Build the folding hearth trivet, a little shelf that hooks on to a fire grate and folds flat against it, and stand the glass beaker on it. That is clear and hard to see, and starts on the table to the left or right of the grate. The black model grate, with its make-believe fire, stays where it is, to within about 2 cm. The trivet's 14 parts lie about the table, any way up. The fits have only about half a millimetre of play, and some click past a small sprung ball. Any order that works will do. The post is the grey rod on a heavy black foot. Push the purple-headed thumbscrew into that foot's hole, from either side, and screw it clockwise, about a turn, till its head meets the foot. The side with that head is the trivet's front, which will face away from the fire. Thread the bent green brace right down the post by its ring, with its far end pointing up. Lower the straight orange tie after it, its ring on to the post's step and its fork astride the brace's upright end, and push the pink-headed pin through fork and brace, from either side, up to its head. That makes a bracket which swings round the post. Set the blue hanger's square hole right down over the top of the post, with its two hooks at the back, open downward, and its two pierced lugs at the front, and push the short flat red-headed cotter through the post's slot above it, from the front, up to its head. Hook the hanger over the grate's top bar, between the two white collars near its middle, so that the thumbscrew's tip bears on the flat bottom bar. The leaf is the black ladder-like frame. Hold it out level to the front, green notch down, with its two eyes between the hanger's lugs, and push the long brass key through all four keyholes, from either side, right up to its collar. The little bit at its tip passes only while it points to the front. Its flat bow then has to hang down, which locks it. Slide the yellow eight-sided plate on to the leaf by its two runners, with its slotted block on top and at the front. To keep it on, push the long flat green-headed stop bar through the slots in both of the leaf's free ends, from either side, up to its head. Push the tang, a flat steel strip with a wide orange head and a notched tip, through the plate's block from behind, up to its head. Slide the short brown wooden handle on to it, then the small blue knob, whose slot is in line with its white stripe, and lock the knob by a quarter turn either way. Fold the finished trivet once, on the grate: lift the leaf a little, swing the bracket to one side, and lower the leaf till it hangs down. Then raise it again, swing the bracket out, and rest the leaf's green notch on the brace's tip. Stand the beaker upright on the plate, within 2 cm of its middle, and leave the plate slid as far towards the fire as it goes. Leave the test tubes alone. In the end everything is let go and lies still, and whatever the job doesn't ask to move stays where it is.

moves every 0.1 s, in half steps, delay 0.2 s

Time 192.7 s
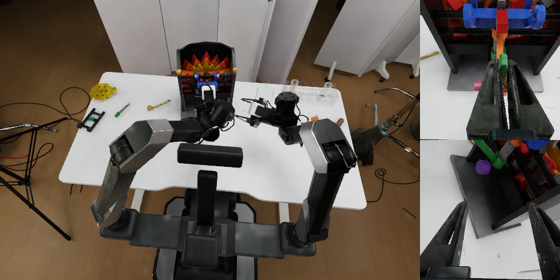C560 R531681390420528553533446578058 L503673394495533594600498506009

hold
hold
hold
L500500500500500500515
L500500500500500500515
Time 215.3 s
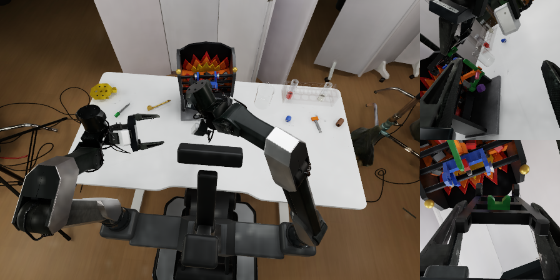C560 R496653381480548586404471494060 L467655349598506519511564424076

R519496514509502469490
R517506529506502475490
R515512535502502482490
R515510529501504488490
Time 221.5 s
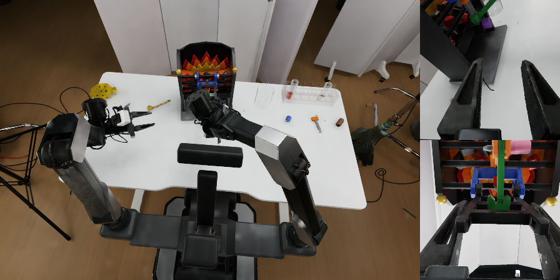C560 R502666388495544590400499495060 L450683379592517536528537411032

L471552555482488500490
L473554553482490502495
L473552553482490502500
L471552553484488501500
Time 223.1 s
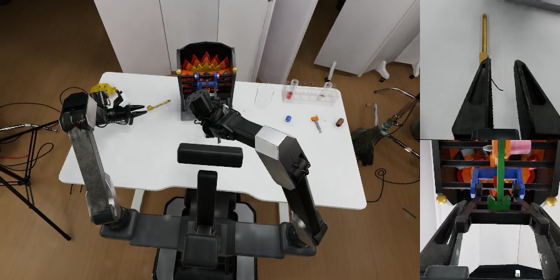C560 R502666388495544590400499495060 L432715414581534548549505413023

L491518513494496501500
L493516511
L493514511
L493514511494498501500
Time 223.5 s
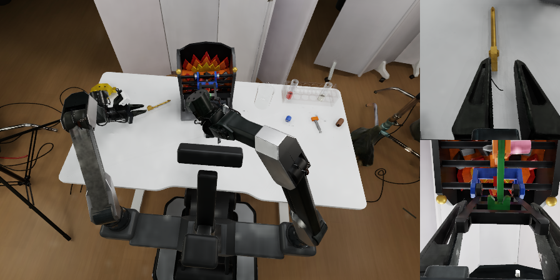C560 R502666388495544590400499495060 L431717416580536548551503414023

L493514511494496501500
L495510507
L498508502
L500506500
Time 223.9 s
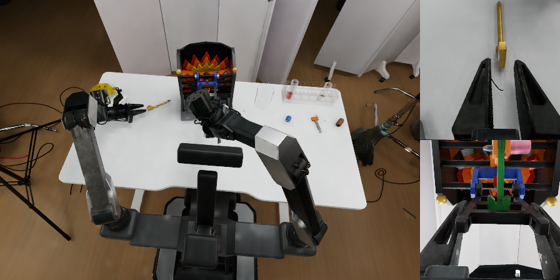C560 R502666388495544590400499495060 L430719418580537548552501414023

L500504500
L500504500
L500504500
L500504500
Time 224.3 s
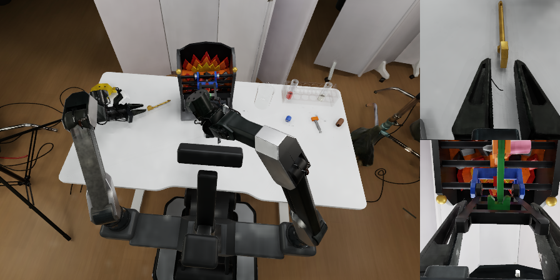C560 R502666388495544590400499495060 L430719418579537549552501415023

hold
hold
hold
hold
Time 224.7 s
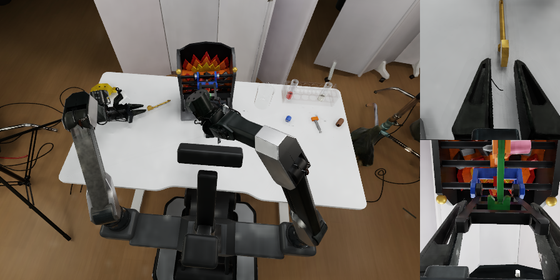C560 R502666388495544590400499495060 L430719418579537549552500415023

L512506503
L523510506
L528514503
L524512502
L518508504
L515504507
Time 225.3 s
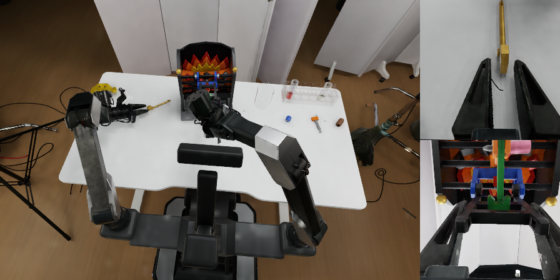C560 R502666388495544590400499495060 L433721419579537549553500415023

L517504507
L515504509502500500500
L515504509
L510504505
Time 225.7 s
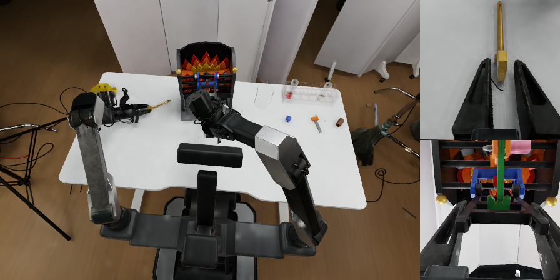C560 R502666388495544590400499495060 L436722421579537550553501415023

L506502501
L502500500500502500477
L502498500502502500477
L502498500502502500490
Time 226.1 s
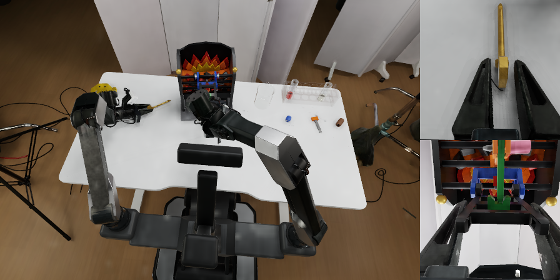C560 R502666388495544590400499495060 L436723421579537549553500415010

L502500500500500500494
L502500500500500500494
L502500500500500500494
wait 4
L503476492506504501494
L509452485514506503494
L516440475525510506494
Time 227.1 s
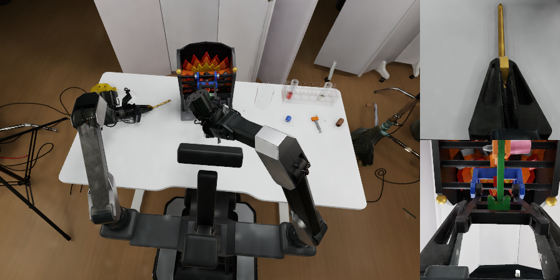C560 R502666388495544590400499495060 L437722421579537549552502415007

L519440468535512509494
L521448462537514511494
L523452462535514511494
L523450466535512509494
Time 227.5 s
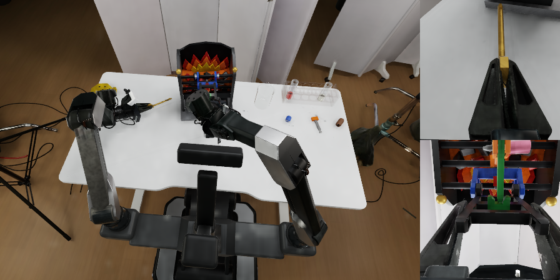C560 R502666388495544590400499495060 L440711415581531550544525414007

L523450466537512509494
L521454466537512511494
L521454468537512511494
L522454472537512511494
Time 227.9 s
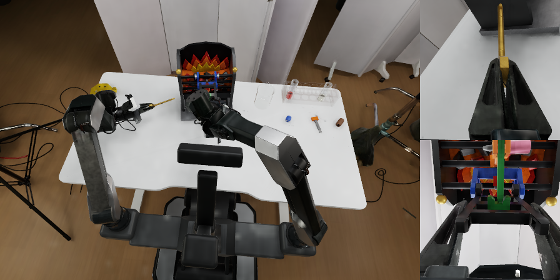C560 R502666388495544590400499495060 L444704409583525551536546419007

L522454474537512511494
L522454476537512511494
L522454478539512511494
L522454482539510509494
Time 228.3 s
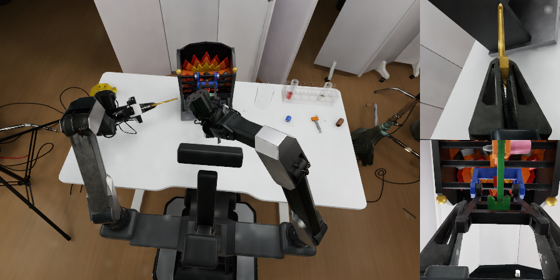C560 R502666388495544590400499495060 L449694404585518549524571434007

L523456484537510509494
L523456486537510511494
L523454488537510511494
L523452492539510509494
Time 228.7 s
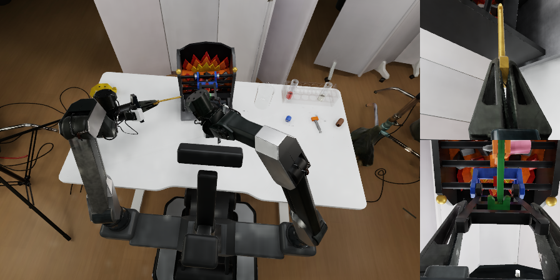C560 R502666388495544590400499495060 L452687402587512548516585450007

L524450494541510508494
L524452496541510508494
L524450498541510508494
L526450502541508506494
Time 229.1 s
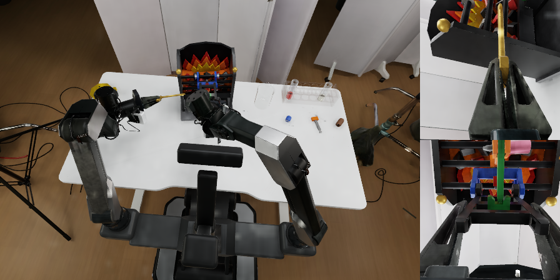C560 R502666388495544590400499495060 L457679401589506544507596473007

L526450504539508507494
L522466504527504506494
L518482502512502503494
L516490503506500501494
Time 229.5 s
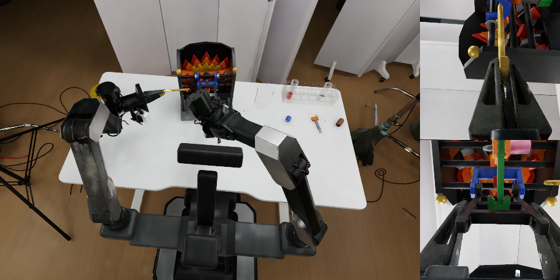C560 R502666388495544590400499495060 L461671401591500540502600497007

L514492503506500501494
L514492503506500501494
L514492505506500499494
L508494503
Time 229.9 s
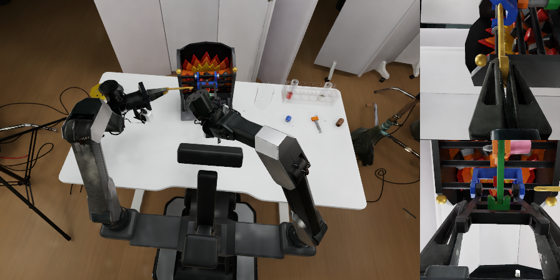C560 R502666388495544590400499495060 L464670402592499540501600500007

L504496502
hold
hold
hold
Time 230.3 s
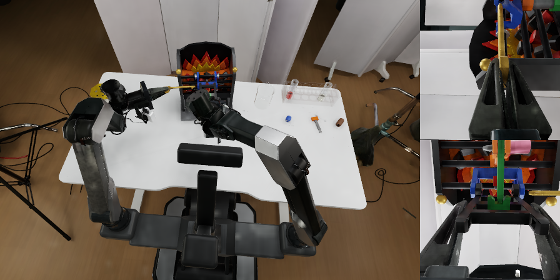C560 R502666388495544590400499495060 L466668402592498540501600502007

hold
L504502502500502502494
L510504501498506502494
L510504499
L508502499
L506500501
L510500501
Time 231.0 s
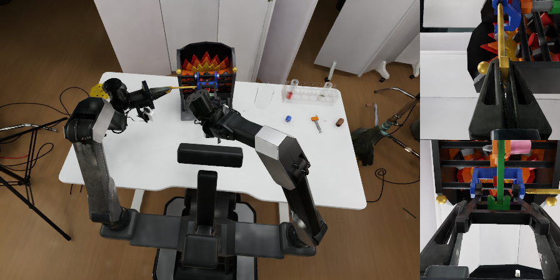C560 R502666388495544590400499495060 L467669402592499538501600501007

L512500501
L508502501
L504500500
hold
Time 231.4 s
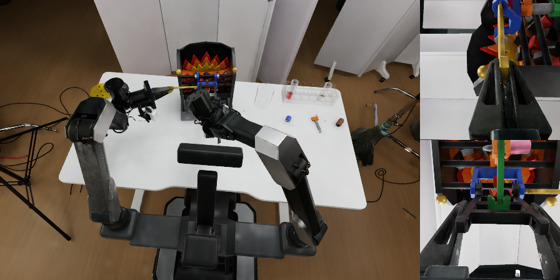C560 R502666388495544590400499495060 L469669402593499538501600501007

hold
L508502499
L512500501500498500494
L516498501
L516498499
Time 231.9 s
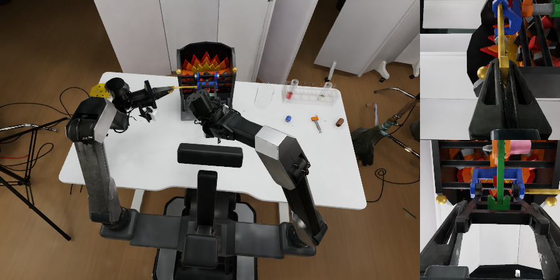C560 R502666388495544590400499495060 L470669402592499538501600501007

L514500501
L516500501
L510500501
L504500500
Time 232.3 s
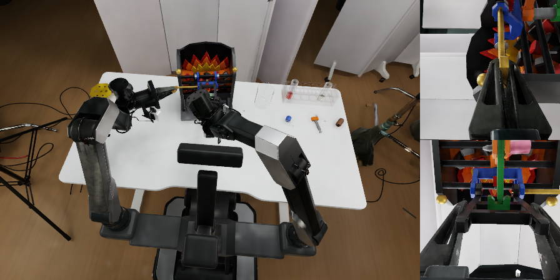C560 R502666388495544590400499495060 L472669402592499539501600501007

hold
hold
L516500501
L532500501
L542500502
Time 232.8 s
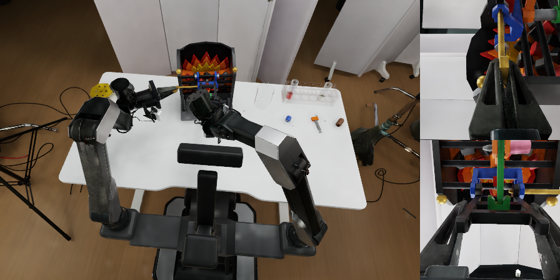C560 R502666388495544590400499495060 L474669403592499539501600501007

L540498502
L524498502
L516500501
L514500501
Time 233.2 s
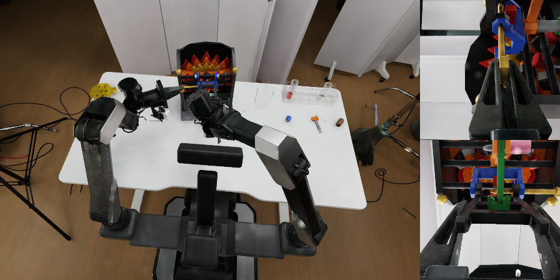C560 R502666388496544590400499495060 L480669403592499539501600501007

L516500501
L512500501
L512498501
L516498501
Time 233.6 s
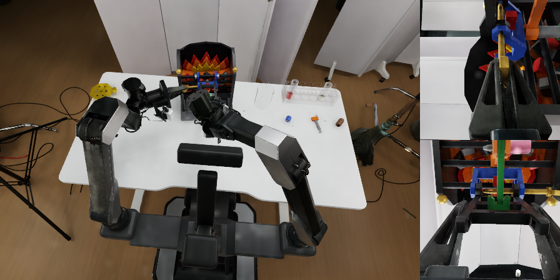C560 R502666388496544590400500495060 L483669403592499539501600501007

L518500500
L516498501
L514498501
L516498501
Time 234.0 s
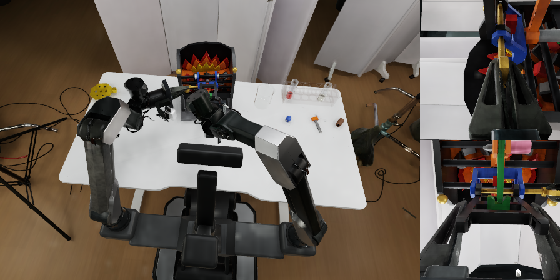C560 R502666388496544590400500496060 L485669403592499539501600501007

L516500501
L514498501
L512498501
L510498499
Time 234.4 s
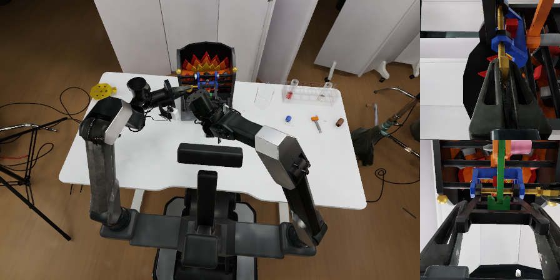C560 R502666388496544590400500495060 L487669403592499539501600501007

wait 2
L506500501
L512500501498502500494
L514498501
L516498501
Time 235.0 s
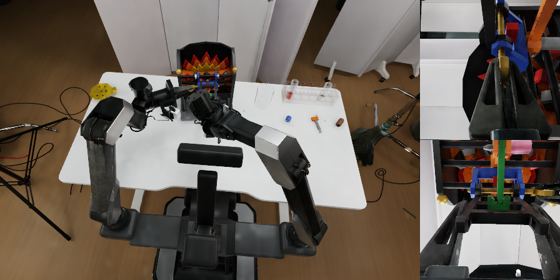C560 R502666388496544590400499496060 L489669404592499538500600500007

L516498501500502500494
L514498499
L510500499
L508500499
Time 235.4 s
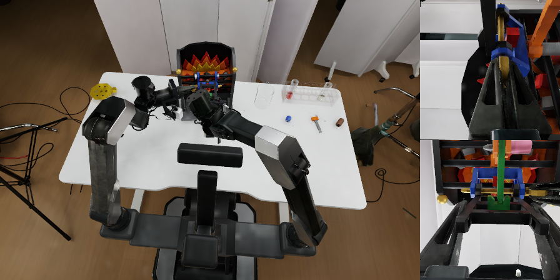C560 R502666388496544590400499496060 L491669404593500538500600500007

L506500499
L506500499
L506498499
L506500499
L506500499
L506500499
L506500499
L506500499
L506500499
L506500499
L506500499
R500500500500500500517 L506498499
R500500500500500500517 L506500499
R503494486500500500514 L506500499
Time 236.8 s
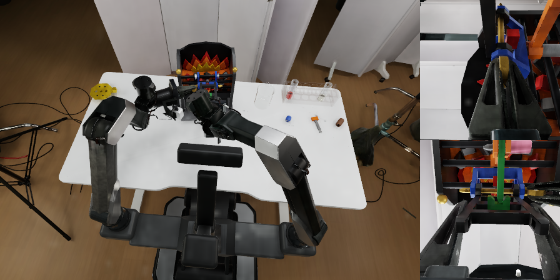C560 R502666388496544590400499495061 L491669404593500538500600500007

R508490477 L506498499
R509488467 L502498500
R507486465 L496496500502500500494
R506494481 L496496500502500500540
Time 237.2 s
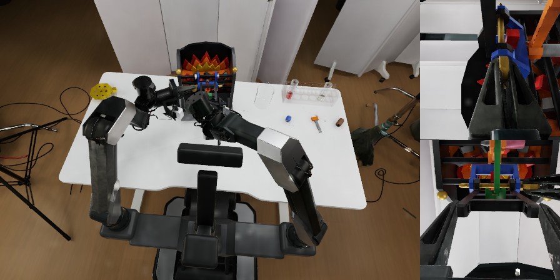C560 R502663383494544590400498494075 L491669404593500538500600500007

R506502495 L498498500500500500540
R507508505 L498500500500498500540
R507508505 L498502500500500500522
R507508505 L498502500500500500509
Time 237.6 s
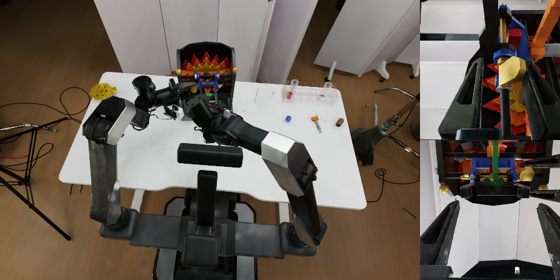C560 R502661380494544590400498494075 L491668404593499538501600500049

R507508505 L496504500
R505506506
R502502504
hold
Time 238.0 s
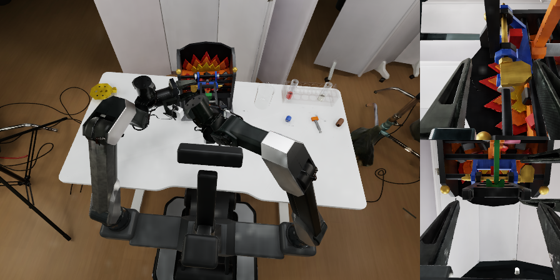C560 R502662380494544590400499494075 L491668404592499538501600501058

L488500495
L479500490
L475500490
L483496493
L486496497
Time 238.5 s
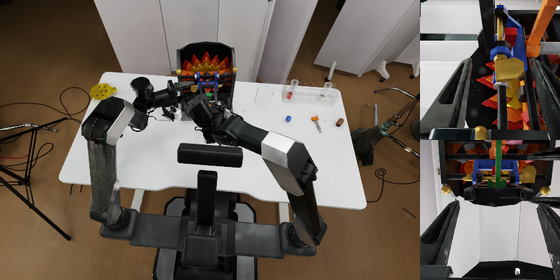C560 R502662380495544590400499495075 L488669402593500538500600500058

L486498497
L482498496
L482498496
L484498495
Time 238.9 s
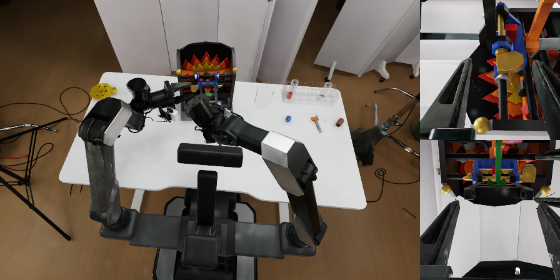C560 R502661381495544590400499495075 L486669401593500538500600500058

L488498497
L492498499
L496498500
hold
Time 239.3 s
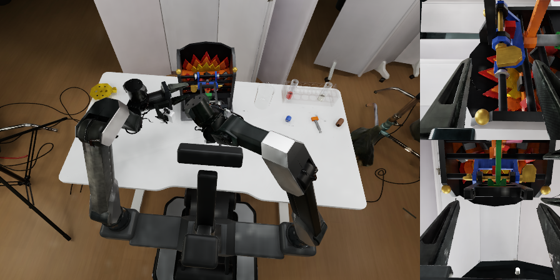C560 R502661381495544590400499495075 L484669401593500538500600500058

hold
R504498504495502508500 L485508507492494499500
R511494507490504519500 L471518517482488496500
R515488511486506527500 L456528524473480492495
R519486508485508531500 L448532527471476491495
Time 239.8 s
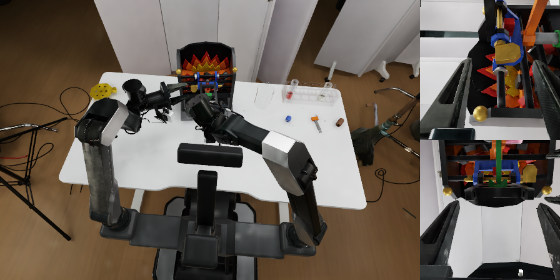C560 R504661381493548588401490497075 L480670402591500542503600492057

R519486508483508534500 L444534527469474489493
R521486508483508534500 L444534527469474489500
R521482508485508533500 L444534527471474487495
R521482508485508533500 L444532527473474486500
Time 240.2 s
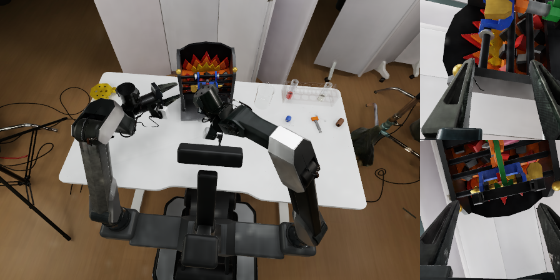C560 R506661383485556581406467506075 L470676407582503556514595473049

R521482508483506534500 L442536527473474486495
R521482508483506534500 L442534527473474484500
R523482508485508533500 L442534527473474484494
R521484506485508531500 L442534527473474484500
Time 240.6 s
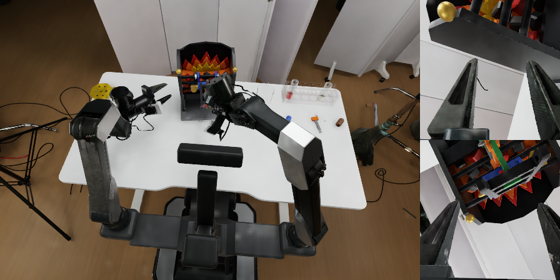C560 R509659384476561575415449514075 L461681411574506568528588461044

R521484506483508532500 L440534529474474482494
R521484508483508534500 L440536529474474482500
R521484510483508534500 L438536530476472482495
R523486508483508534500 L439532532478472480500
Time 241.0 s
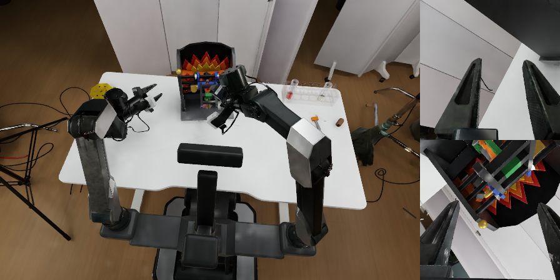C560 R513656386464564568432432528075 L448687417560511579549573453037

R521488508485508533500 L436532530478472480495
R521486508485508533500 L434534530478472480500
R521488506483508532500 L434534530480472480500
R523488508483508532500 L435536532480472480500
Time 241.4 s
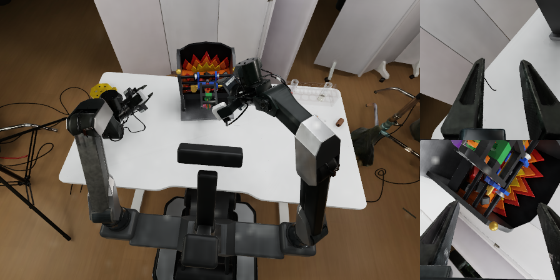C560 R516654387453562563450422538075 L438692422548515586565559453032

R523488508483508534500 L434538530480470480500
R523488508483508534500 L432536530482470480500
R514492503492504519500 L457524518491482487500
R514494503491504517500 L457524518491482487500
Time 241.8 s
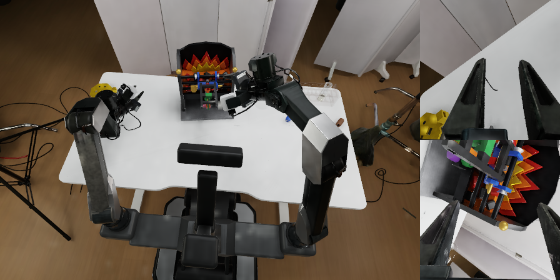C560 R519651389442557558472419551075 L425698428534521592582542461032

R512490503486504527500 L446528523488476481500
R514492505490504519500 L456522520491482487500
R516494505490506519500 L453528518491482487500
R512490503486506527500 L444530523490476483500
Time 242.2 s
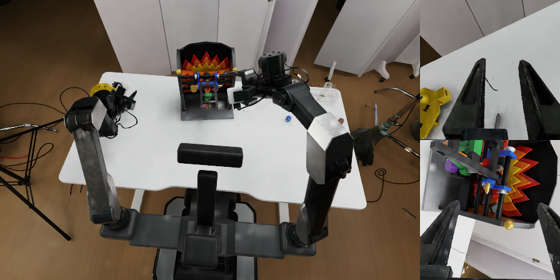C560 R522650390437553557484420557075 L417703431524524594590532469032

R512494503492504519500 L453526516491480487500
R514494503492504519500 L453528516491480487500
R512492503486504525500 L444532521490476481500
R514492503490504519500 L451524518495482486500
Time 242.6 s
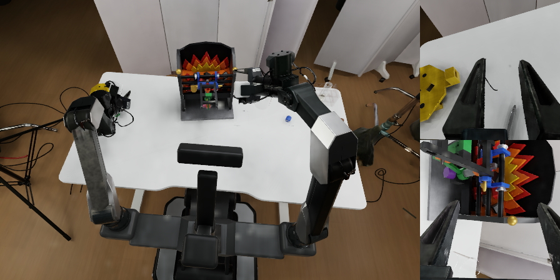C560 R523649390430547554499424565075 L409707434514527595596520480032

R514494503491504517500 L455528514493482489500
R510492501490504519500 L455526514493480487500
R512494503492504519500 L455524514495482488500
R508496501495502512500 L467520509497486492500
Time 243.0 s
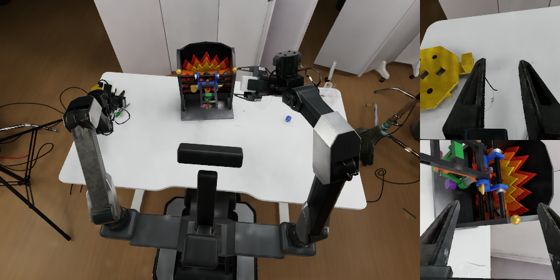C560 R526647392426541553512430571075 L399711438505530595599509492032

R508498499493502513500 L473516508497488492500
R506494499493502515500 L477514508497490492500
R508496499495502512500 L476512506497492494500
R508496499495502510500 L480512506498492496500
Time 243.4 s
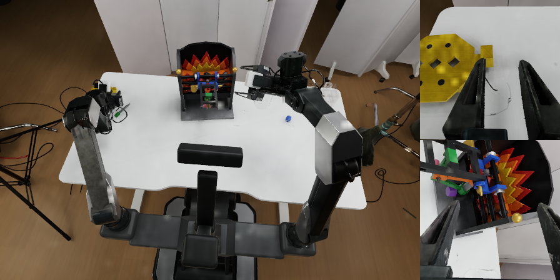C560 R527646392423535553521436574075 L394714439499532595600503501032

R506496499495502508500 L482512506498492496500
R504496500497502508500 L486512505498494496500
R506494499493502515500 L490508501498496496500
R510494499490504519500 L494504501
